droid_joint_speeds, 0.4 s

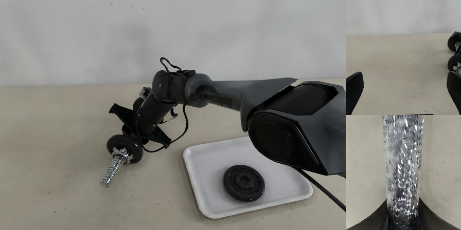R joints 37 142 -114 29 41 38, 429 102 31, 15 50 -85, -27 -81 -52, 21. L joints 0 0 -1 0 19 1, 177 301 205, 97 0 -25, -1 -100 -4, 100. Camera 7 -10 487, 75 0 -66, -2 -100 -2

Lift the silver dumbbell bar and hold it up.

[-0.11, -0.41, 0.74, 0.23, -0.21, -0.11, 1.00, -0.08, 0.23, -0.14, -0.03, -0.01, 0.03, 0.20]
